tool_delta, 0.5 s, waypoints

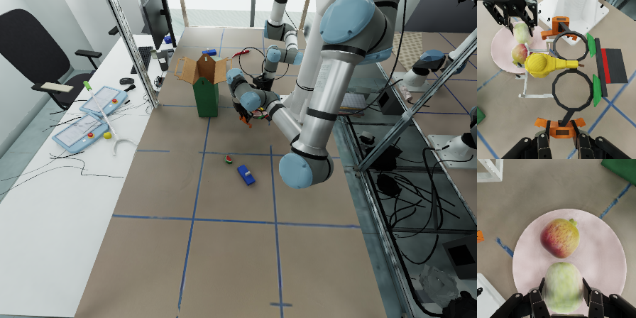R 170 942 1131, -13 99 -11, -64 0 77, 63. L 46 831 844, 20 97 16, 66 -1 -75, 39. Camera 996, 1 83 57, 100 -1 0

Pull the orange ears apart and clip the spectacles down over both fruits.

R495492503500500501460 L500500500500500500461
